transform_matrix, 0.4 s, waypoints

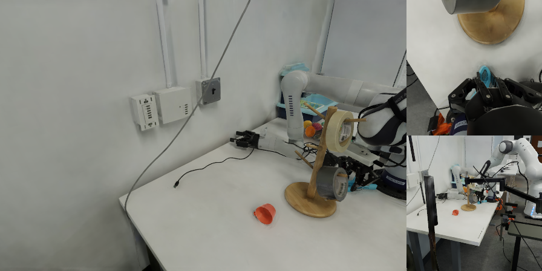R 544 -300 18, 5 10 -99, 94 -35 1, 33. Camera 428 471 551, 70 -55 -45, -64 -77 -5
matrix: 0.346 0.937 0.051 0.544 0.932 -0.350 0.099 -0.300 0.110 0.013 -0.994 0.018; gripper: 0.033

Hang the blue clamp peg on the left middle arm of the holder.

matrix: 0.229 0.973 0.005 0.514 0.969 -0.229 0.092 -0.279 0.091 -0.016 -0.996 0.047; gripper: 0.000
